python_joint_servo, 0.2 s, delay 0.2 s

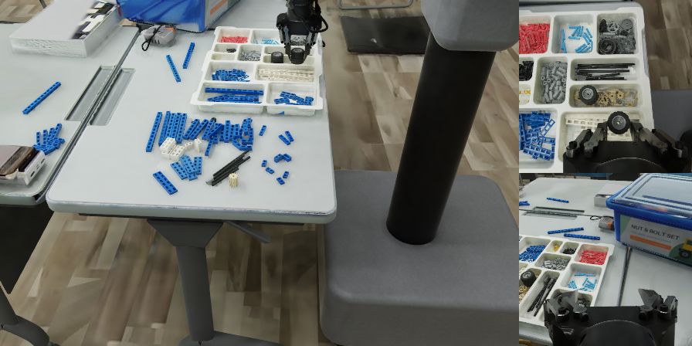R joints -125 68 70 136 31 -27 -25, 290 -334 122, 78 19 -60, 23 -97 -1, 88. L joints 134 77 -78 -114 -94 29 -2, 310 -80 58, -1 -34 -94, -100 1 0, 29. Camera 326 934 568, 5 -77 -64, -100 -7 0
right.servo_j([-2.182, 1.183, 1.220, 2.365, 0.534, -0.470, -0.433])
right.gripper.move(0.088)
left.servo_j([2.332, 1.337, -1.364, -1.981, -1.639, 0.501, -0.039])
left.gripper.move(0.029)

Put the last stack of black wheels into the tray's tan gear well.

left.servo_j([2.342, 1.424, -1.383, -1.949, -1.709, 0.490, -0.079])
left.gripper.move(0.000)
